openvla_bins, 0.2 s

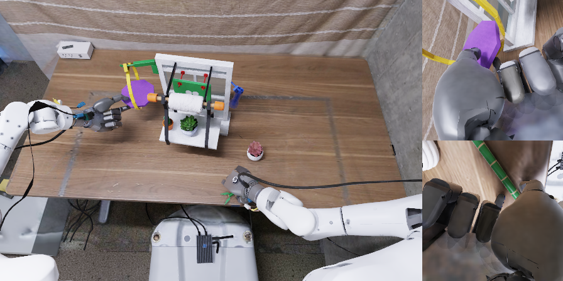R 87 186 954, 11 40 91, 48 78 -40, 33, tips -36 -145 233, -33 -184 234, -14 -149 135, 6 -152 126, 27 -155 120. L -298 -139 953, 89 -41 22, 2 50 87, 26, tips -40 148 231, -40 180 231, -9 138 133, 10 140 129, 36 142 125. Camera 947, 0 -45 -89

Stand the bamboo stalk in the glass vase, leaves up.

127 129 131 128 128 128 39 130 124 126 130 134 126 128 128 128 128 128 128 128 128 128 128 128 128 128 128 128 77 128 128 128 128 128 128 128 128 128 128 128 128 128 128 128
